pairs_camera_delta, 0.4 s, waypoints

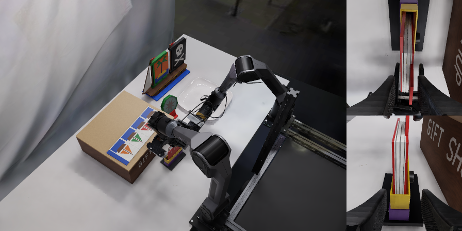R 36 118 1298, -62 75 -23, -77 -52 38, 36. L 2 108 1209, 25 39 89, -77 -48 42, 24. Camera 1158, 0 -61 -79

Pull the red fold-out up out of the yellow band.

R: position x=-13 y=+23 z=-6 rotation rx=-0.6 ry=+0.7 rz=-0.8 grip=-1 | L: position x=+0 y=-2 z=+8 rotation rx=+1.0 ry=-0.9 rz=+0.5 grip=-1
